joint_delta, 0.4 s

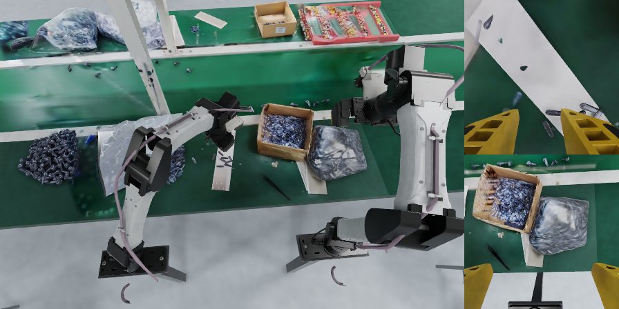R joints -13 78 97 -84 -6 -10, 274 -356 309, 43 2 -90, -2 -100 -3, 94. L joints -39 132 109 -55 -5 11, 396 16 48, 21 -5 -98, -74 -66 -12, 39. Camera -122 -8 871, 49 -1 -87, -7 -100 -3

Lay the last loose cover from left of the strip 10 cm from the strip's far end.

L516482475414543999501
